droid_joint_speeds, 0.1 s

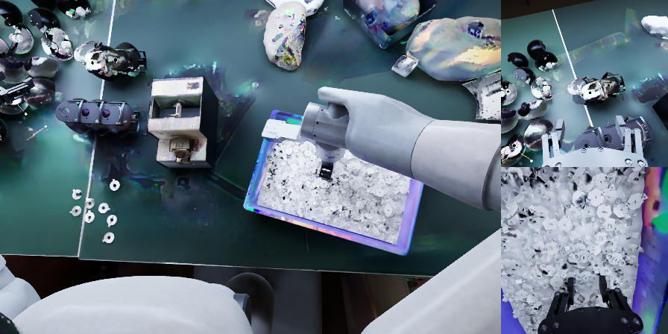R joints 92 50 -128 -105 56 55 21, 334 -245 48, -2 -5 -100, 95 -31 -1, 35. L joints -4 29 -32 -109 12 59 -65, 470 415 268, 79 -20 -57, -26 -97 -1, 71. Camera 147 -193 845, 22 16 -96, 3 -99 -16

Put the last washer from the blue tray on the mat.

[0.56, 0.61, -0.74, -0.32, -1.09, -0.95, 0.73, 0.52, 0.00, 0.00, 0.00, 0.00, 0.00, 0.00, 0.00, 0.00]
